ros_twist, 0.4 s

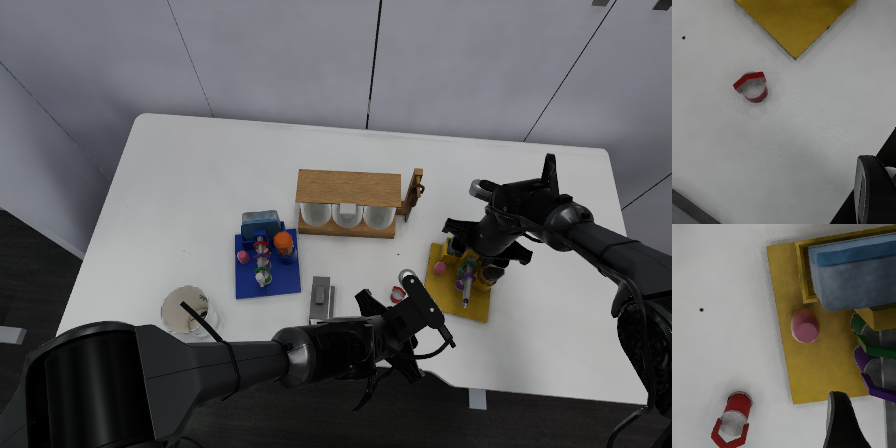R 374 -199 150, 4 1 -100, -33 -94 -3, 43. L 221 -70 183, 29 -39 -88, -80 -60 0, 13. Camera 83 24 858, 42 4 -91, 9 -100 0

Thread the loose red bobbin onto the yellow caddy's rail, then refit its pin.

right_twist: {linear: {x: -0.037, y: 0.093, z: -0.043}, angular: {x: 0.05, y: 0.17, z: -0.14}}
right_gripper: {position: 0.043}
left_twist: {linear: {x: 0.011, y: 0.102, z: 0.054}, angular: {x: -0.01, y: 0.00, z: 0.09}}
left_gripper: {position: 0.006}
